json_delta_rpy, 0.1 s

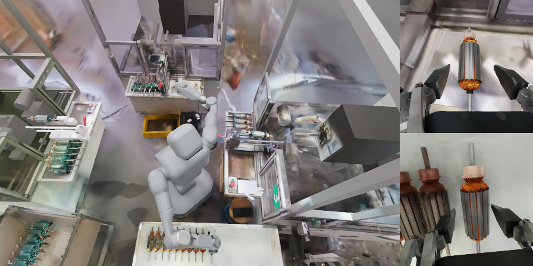R 480 -149 56, 0 1 -100, 63 77 0, 62. L -786 506 377, -63 39 -67, 56 83 -4, 71. Camera 440 -235 1852, -39 32 -86, 63 78 0

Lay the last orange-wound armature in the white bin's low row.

{"right": {"position": {"x": -0.1, "y": 0.2, "z": 6.3}}, "left": {"grip": 0.82}}
